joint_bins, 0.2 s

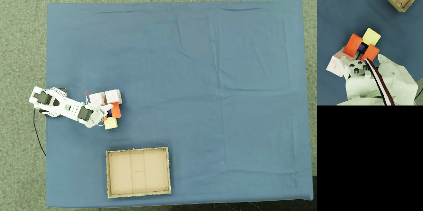R joints 22 -13 5 93 67, 171 -60 110, 8 -3 -100, -73 -68 -3, 61. Camera 343 -103 1113, 3 8 -100, 100 -2 2

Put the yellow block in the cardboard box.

138 147 117 128 96 142
